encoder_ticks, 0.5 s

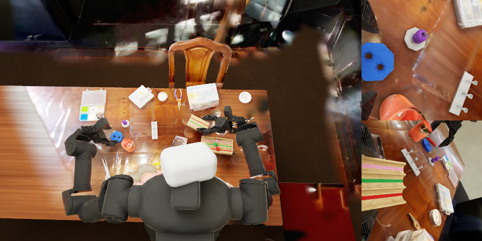R joints -11 -26 14 -91 -13 31 65, 440 -83 94, 19 88 -43, 87 -36 -34, 80. L joints 10 40 16 -96 -16 22 -77, 378 422 54, 27 -42 -87, -85 -53 0, 88. Camera -5 8 1345, 35 1 -94, 2 -100 -1
1924,1757,2203,1012,1898,2398,2785,80,2164,2508,2227,958,1868,2299,1175,88

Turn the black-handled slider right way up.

1949,1834,2123,1081,1581,2642,2915,38,2164,2508,2227,958,1868,2299,1175,88
